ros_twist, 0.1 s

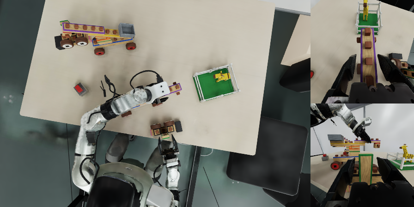R 190 -121 111, 86 43 26, 45 -89 0, 52. L 379 -66 163, 39 -59 -71, -84 -54 -1, 51. Camera 268 -50 935, 7 1 -100, 25 -97 0

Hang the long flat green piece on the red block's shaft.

right_twist: {linear: {x: 0.000, y: 0.000, z: 0.000}, angular: {x: 0.00, y: 0.00, z: 0.00}}
right_gripper: {position: 0.048}
left_twist: {linear: {x: -0.003, y: -0.003, z: -0.001}, angular: {x: 0.00, y: 0.00, z: 0.00}}
left_gripper: {position: 0.047}
